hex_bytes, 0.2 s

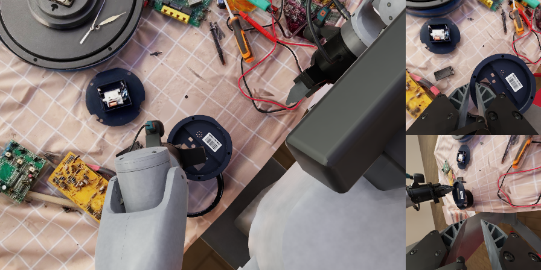R 155 956 213, -51 76 -39, 61 64 46, 26. L -59 1046 125, 5 96 29, 98 -11 19, 10. Camera 1139, 0 99 15, 100 0 0

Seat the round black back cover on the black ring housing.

800800800800800800AE56717E479C78881B8DEFFF
